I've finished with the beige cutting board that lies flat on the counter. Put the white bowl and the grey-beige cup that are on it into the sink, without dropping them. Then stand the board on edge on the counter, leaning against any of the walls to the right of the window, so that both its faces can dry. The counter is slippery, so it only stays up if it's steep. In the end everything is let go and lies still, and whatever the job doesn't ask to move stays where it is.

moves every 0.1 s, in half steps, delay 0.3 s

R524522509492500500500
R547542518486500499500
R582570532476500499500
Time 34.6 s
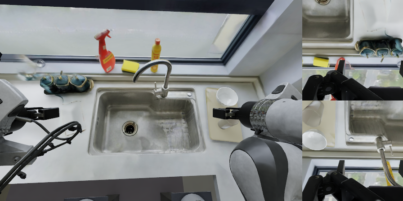C564 R576622302498589546400500495089e567576154 L423620297498588548400500497089e445577149

R610588544468500496500
R627596557464500494500
R635598567462500494500
R638600571462498494500
R640600573462498492500
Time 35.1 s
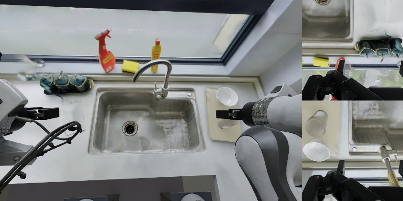C564 R586634304496594534400498496089e568568165 L423620297498588548400500497089e445577149

R642602574462498492500
R640604571462498492500
R625612567466498492500
R609618560472496493500
R573608550482496495500
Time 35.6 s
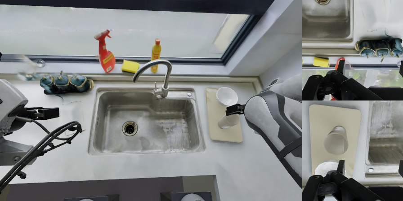C564 R605651311497599514400497497089e572554191 L423620297498588548400500497089e445577149

R542596538492496498500
R523558529
R513526523
R509502520
R507492520
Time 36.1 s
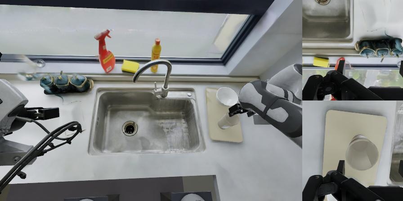C564 R619671317500600498400500497089e574551220 L423620297498588548400500497089e445577149

R507492518
R505494514
R502498508
R500502504
R498504502
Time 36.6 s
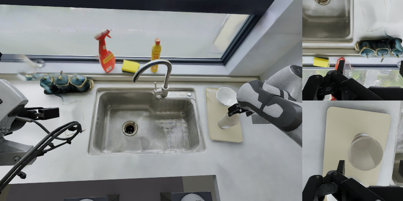C564 R621673319500600500400500496089e575551224 L423620297498588548400500497089e445577149

hold
hold
hold
hold
hold
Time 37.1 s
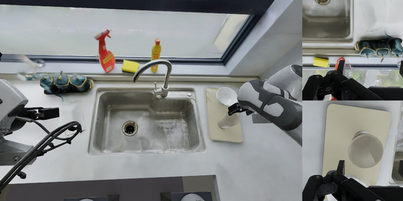C564 R620673320500600500400500496089e575552225 L423620297498588548400500497089e445577149

hold
R502528500
R504552500
R504556498
R502562496
R500558496
R498552496
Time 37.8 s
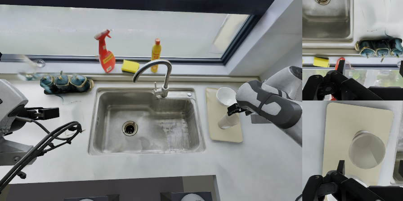C564 R621677320500600501400500496089e575552227 L423620297498588548400500497089e445577149

R496544494
R496536494
R494530494
R494526494
R494524494
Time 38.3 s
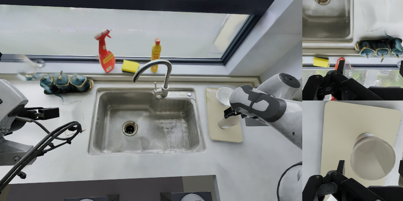C564 R622686321500600500400500496089e575553234 L423620297498588548400500497089e445577149

R492524494
R492524494
R492522494
R492516496
R490510495
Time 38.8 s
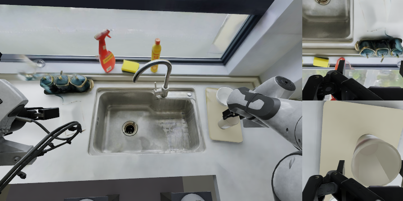C564 R622690320500600500400500496089e576554237 L423620297498588548400500497089e445577149

R490506495
R490502495
R490502495
R490502495
R490502495
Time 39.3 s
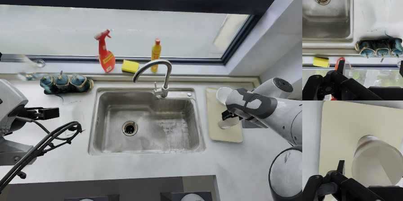C564 R622692320500600500400500496089e576555239 L423620297498588548400500497089e445577149

R492502496
R494500498
R496498498
R498496500
R498496498
R500494498
R500496498
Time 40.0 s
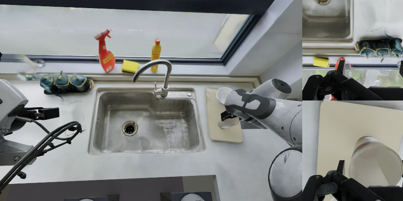C564 R621693320500600500400500496089e575555239 L423620297498588548400500497089e445577149

R500496498
hold
hold
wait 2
R502500498498500500460
R500500500498500500460
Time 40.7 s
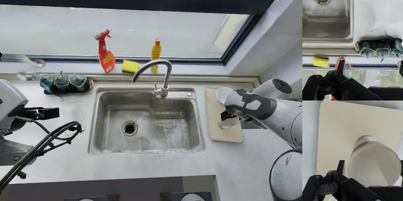C564 R621692320500600500400500496089e575555238 L423620297498588548400500497089e445577149

R500500500498500500460
R500500500498500500460
R500500500498500500460
R500500500498500500460
hold
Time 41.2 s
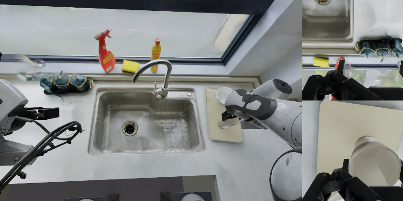C564 R621692320500600500400500496076e575555238 L423620297498588548400500497089e445577149

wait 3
R500474500
R500448500
R492416500
R482392501
R470398500
R460414498
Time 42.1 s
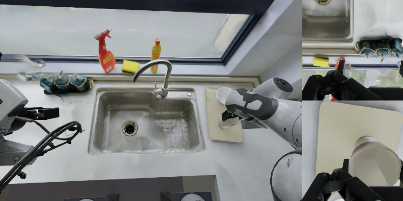C564 R620689320499600499400499495076e575554235 L423620297498588548400500497089e445577149

R468446496
R480472495
R490490493
R494498494
R496498496
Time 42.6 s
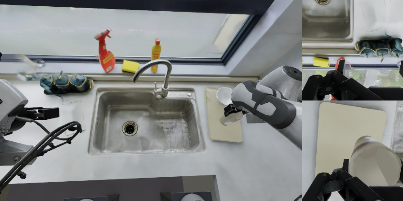C564 R616675320499600500400499495076e574552226 L423620297498588548400500497089e445577149

R496496500
R498494500
R502496500
hold
hold
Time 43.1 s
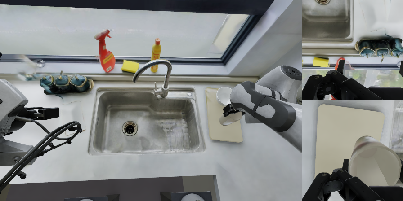C564 R614675320500600499400500496076e574551224 L423620297498588548400500497089e445577149

hold
hold
hold
hold
R465500514
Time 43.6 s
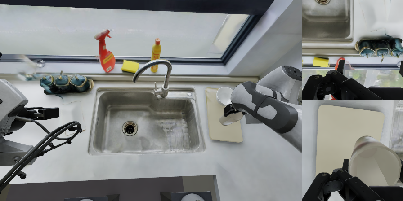C564 R615674319500600499400500496076e574551223 L423620297498588548400500497089e445577149

R431498526
R386496542
R353494550
R337492556
R333492555
R337498558
R341506560
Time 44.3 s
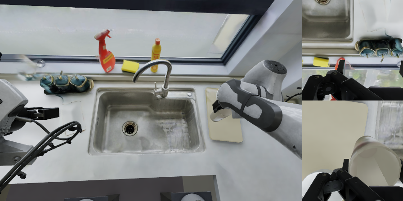C564 R599674325501600500400501495076e572551224 L423620297498588548400500497089e445577149

R351542562500506504490
R361578563498506504490
R395626557498506504490
R423660550
R458684542
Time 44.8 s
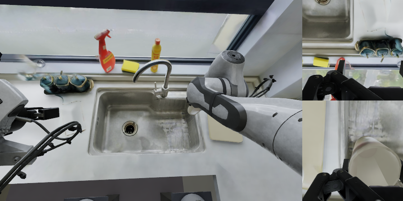C564 R566675334502600501400502494076e567553231 L423620297498588548400500497089e445577149

R478694533
R488696529
R493696526
R493696526
R495696526
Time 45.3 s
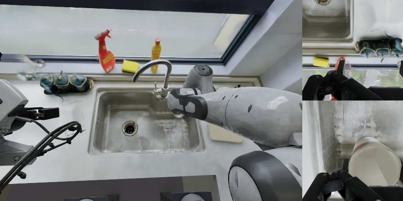C564 R558700337502600500400502495076e561559248 L423620297498588548400500497089e445577149

R497690524
R499682524
R497650522
R497620522502500506490
R495588520502500506490
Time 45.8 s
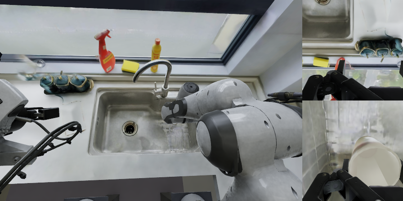C564 R557735337503600499400503496076e557575271 L423620297498588548400500497089e445577149

R495566520504500506490
R495546516504502506490
R495532512502502506490
R496524508502502506490
R496522506502502506490
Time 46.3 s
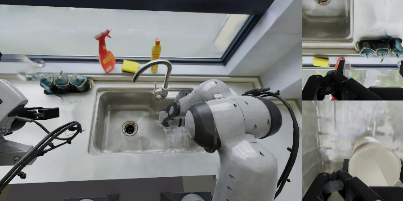C564 R557748339503600499400503495076e556587281 L423620297498588548400500497089e445577149

R496520504502502506490
R496522504502502506490
R496520504
R498516504
R500510502
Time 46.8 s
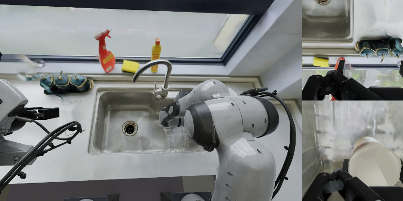C564 R557750339502600499400502496076e556588282 L423620297498588548400500497089e445577149

R500502502
hold
hold
hold
R498500498500500500514
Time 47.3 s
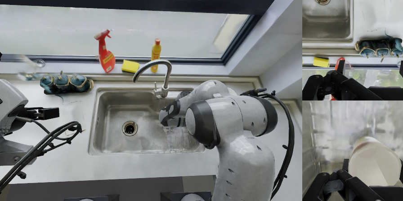C564 R557752340500600500400500496076e558590283 L423620297498588548400500497089e445577149

R498500498500500500513
R498500498500500500513
R500500498500500500507
hold
hold
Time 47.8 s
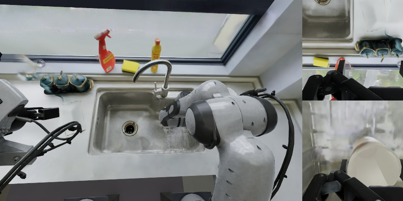C564 R557752340500600500400500496089e558590283 L423620297498588548400500497089e445577149

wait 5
R502466498
R502432498
R510382501
R518340495
R529314487494500500500
R535300480492498500500
R539300474492498498500
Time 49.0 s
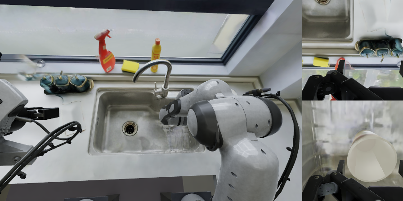C564 R557746343500600503400500497089e558586280 L423620297498588548400500497089e445577149

R542306470492498498500
R552316473494496494500
R561322477494496492500
R587344489495498482500
R610364502493498474500
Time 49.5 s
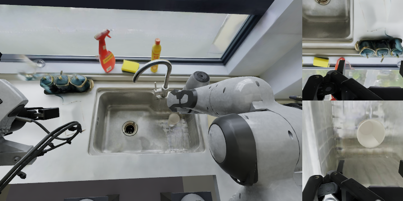C564 R563713346499600503400499498089e562567263 L423620297498588548400500497089e445577149

R635404519494502464500
R652436536494504456500
R660466544495506452500
R661486553497506450500
R642498549496508454500
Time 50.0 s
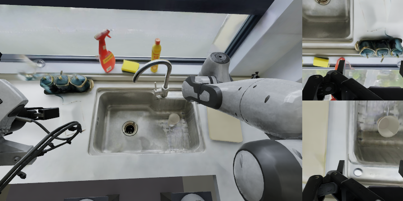C564 R580688349510599503401510494089e565558249 L423620297498588548400500497089e445577149

R622502546496508460500
R580500534496508470500
R549496523497506480500
R527490511497506486500
R520486503497506488500
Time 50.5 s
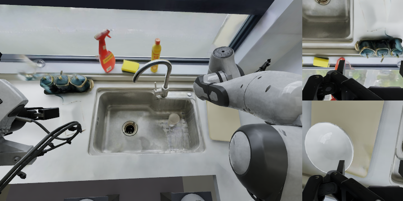C564 R605686358534594504406534494089e567562255 L423620297498588548400500497089e445577149

R518486499497506488500
R518486497497506488500
R514490499498506492500
R508494500498504494500
R504498500
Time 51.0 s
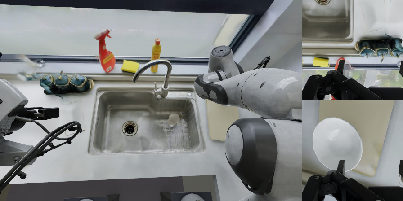C564 R608686359538593502408538495089e566563258 L423620297498588548400500497089e445577149

hold
hold
hold
hold
hold
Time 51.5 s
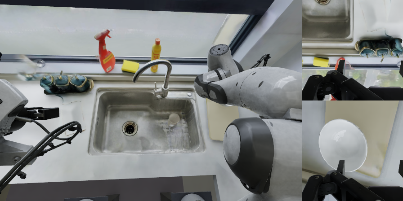C564 R609685359540591501409540496089e566563258 L423620297498588548400500497089e445577149

hold
R510520499502500502460
R520542499502500502460
R526558499502500502460
R528568503502498502466
R526566507504498502475
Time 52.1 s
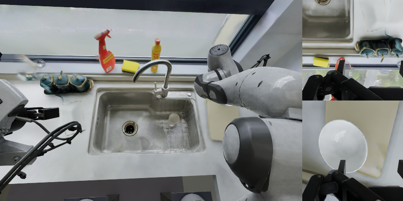C564 R610686358541591500409541496076e566564259 L423620297498588548400500497089e445577149

R524558509504498502485
R521552511506498502494
R521546513506498502500
R515534513506498502500
R509520513506498502500
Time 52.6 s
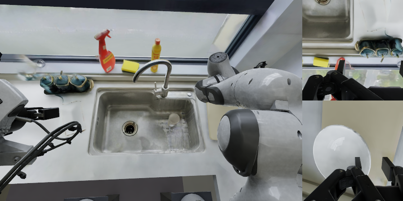C564 R614697357541591498409541496042e566568264 L423620297498588548400500497089e445577149

R505510514506498502500
R503504514508498502500
R503504512508498502500
R501504510506498502500
R502506504
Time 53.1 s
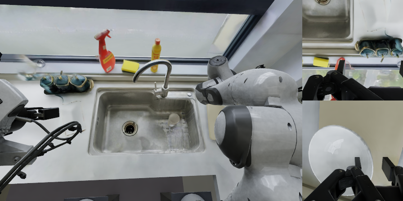C564 R616700358541591498409541496042e567570267 L423620297498588548400500497089e445577149

R500506502
R498504500
R496502498
R494500498
R494500498
